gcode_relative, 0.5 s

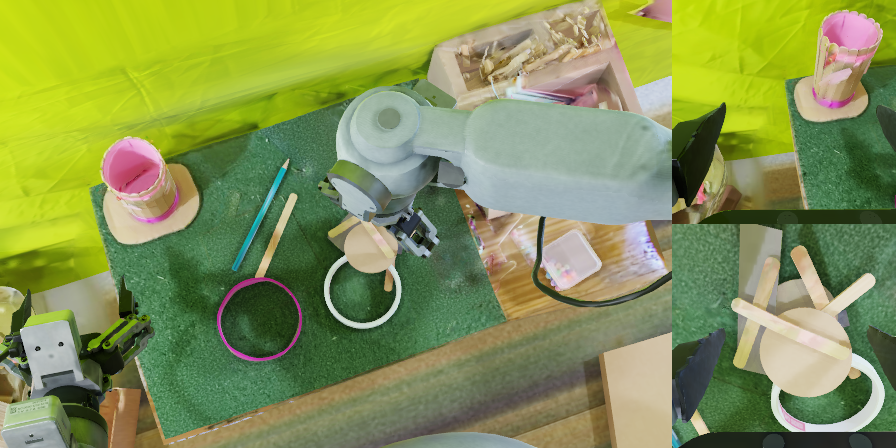R 417 -114 26, 0 0 -100, -81 -59 0, 87. L 429 212 158, 83 -11 -55, -14 -99 -1, 92. Camera 171 21 1087, 24 -8 -97, -33 -95 0

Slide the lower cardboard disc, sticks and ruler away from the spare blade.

T1 G91 G1 X0.2 Y-0.1 Z-12.1 A0.0 B0.0 C0.1 S88.1
